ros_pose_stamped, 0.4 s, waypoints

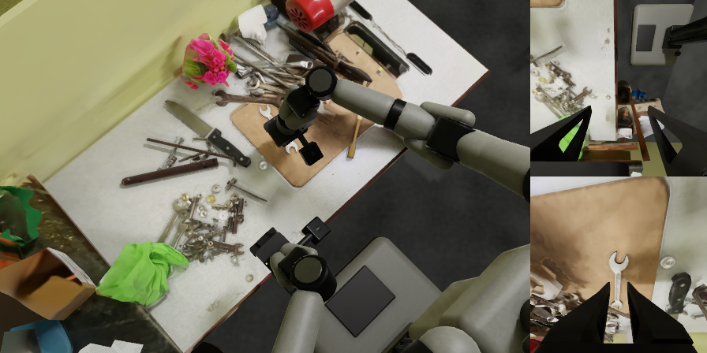R 543 -47 44, 8 -2 -100, 12 99 -1, 26. L 306 186 143, 1 -1 -100, -100 -2 -1, 89. Camera 240 294 1238, 21 -19 -96, -67 -74 0
right_pose: {position: {x: 0.5425, y: -0.0473, z: 0.0437}, orientation: {x: 0.059, y: 0.997, z: -0.006, w: 0.039}}
right_gripper: {position: 0.0259}
left_pose: {position: {x: 0.3057, y: 0.1858, z: 0.1431}, orientation: {x: -0.712, y: 0.702, z: -0.007, w: 0.002}}
left_gripper: {position: 0.0889}

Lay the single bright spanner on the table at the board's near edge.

right_pose: {position: {x: 0.5676, y: -0.0502, z: 0.0367}, orientation: {x: 0.057, y: 0.995, z: -0.006, w: 0.085}}
right_gripper: {position: 0.0261}
